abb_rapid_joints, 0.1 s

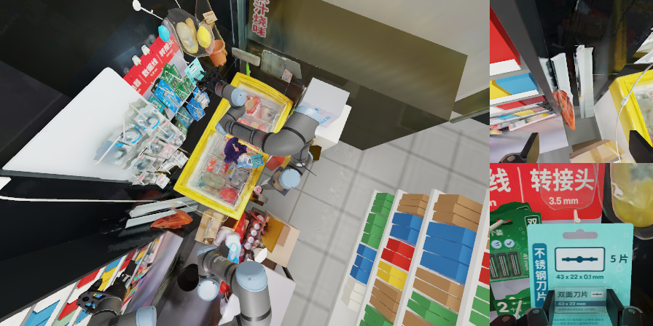R joints -88 -111 -102 19 89 0, 771 -495 571, 97 1 -24, 1 -100 0, 54. L joints -44 -54 -111 -87 69 42, 375 442 594, 46 -3 -89, -1 -100 3, 87. Camera 172 -158 1378, 11 -13 -99, -79 -62 0
T_ROB_R: MoveAbsJ [-87.7,-110.8,-101.9,18.8,88.8,0.3], vmax, fine, tool0;
T_ROB_R: g_MoveTo 53.6;
T_ROB_L: MoveAbsJ [-44.1,-53.9,-110.8,-86.7,69.4,42.2], vmax, fine, tool0;
T_ROB_L: g_MoveTo 87.1;

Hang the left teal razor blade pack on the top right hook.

T_ROB_R: MoveAbsJ [-87.6,-110.5,-101.5,18.2,88.7,0.3], vmax, fine, tool0;
T_ROB_R: g_MoveTo 13.6;
